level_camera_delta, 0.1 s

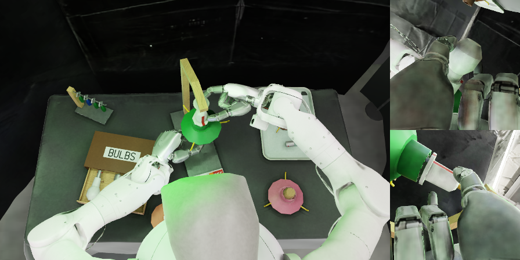R 38 836 421, -84 31 -44, 40 -20 -89, 46, tips -53 -67 200, -49 -123 200, -26 -78 97, -6 -80 91, 13 -86 81. L 17 1022 413, 85 43 32, -21 -28 94, 44, tips -49 71 197, -49 127 198, -25 79 97, -4 81 92, 15 86 82. Camera 1169, 0 92 40, 100 0 0

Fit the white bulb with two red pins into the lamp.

R484506491500500500502t500499500i500500500m500500500l500500500 L500500500500500500484t500500500m500500500l500500500
